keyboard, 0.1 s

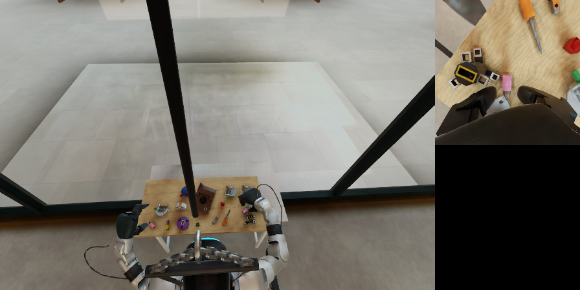R 158 940 412, -19 96 -18, -69 0 73, 28, tips -27 61 125, -27 97 123, -58 39 53. L -290 830 328, 52 53 67, 12 -82 56, 83, tips 19 28 126, 21 122 127, 46 35 50. Camera 1056, 1 75 66, 100 -1 0

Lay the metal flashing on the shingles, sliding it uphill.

R> f4 x3 L> z5
